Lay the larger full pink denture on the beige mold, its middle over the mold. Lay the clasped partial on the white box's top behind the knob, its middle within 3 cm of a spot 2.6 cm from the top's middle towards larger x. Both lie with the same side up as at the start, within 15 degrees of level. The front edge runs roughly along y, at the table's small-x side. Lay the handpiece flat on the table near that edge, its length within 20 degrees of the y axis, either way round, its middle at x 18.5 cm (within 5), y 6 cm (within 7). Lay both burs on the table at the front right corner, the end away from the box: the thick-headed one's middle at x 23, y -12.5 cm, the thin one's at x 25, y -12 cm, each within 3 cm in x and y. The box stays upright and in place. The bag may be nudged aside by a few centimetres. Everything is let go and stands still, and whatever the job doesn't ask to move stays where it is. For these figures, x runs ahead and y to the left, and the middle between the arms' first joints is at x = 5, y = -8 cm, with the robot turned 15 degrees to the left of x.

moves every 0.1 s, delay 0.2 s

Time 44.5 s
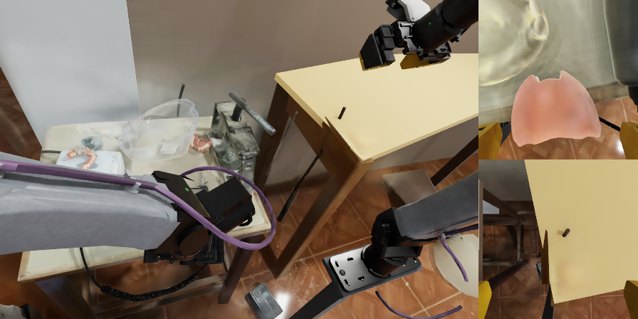C547 R580563377486588545596500530093 L491632307498594533600500508081

L495504502499501501495
L495504501499501501494
L495504501499501501494
L496503501499501501494
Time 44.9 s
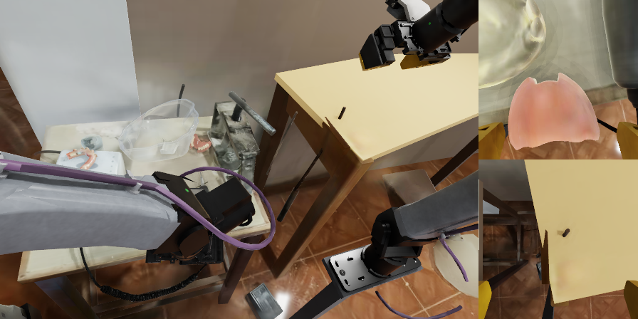C547 R580563377486588545596500530093 L491632307498594534600499508075

L496503501499501501494
L496503501499501501494
L496503501499501501494
L496503501499501502494
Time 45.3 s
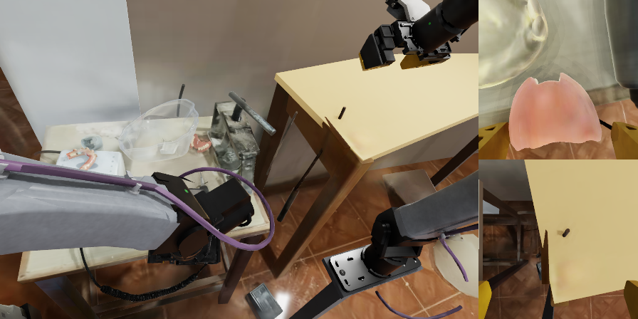C547 R580563377486588545596500530093 L491633307498594534600499508066

L496503501499501502494
L497502501499501501494
L497502501499501501494
L497502501499501501495
